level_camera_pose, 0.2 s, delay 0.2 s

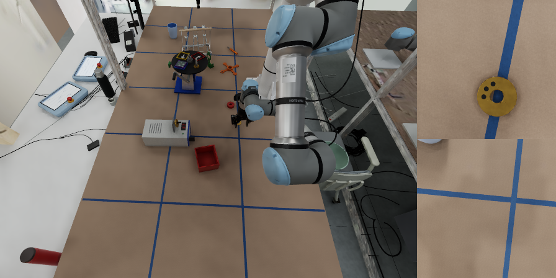R -74 851 1883, 4 100 -2, -7 3 100, 87. L 207 1003 765, 0 100 0, 99 0 16, 65. Camera 1048, 1 83 55, 100 -1 0
R481713721504600498493503600087 L552751441500600500599500516065

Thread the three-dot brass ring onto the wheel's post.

L551753448500600500599500516065
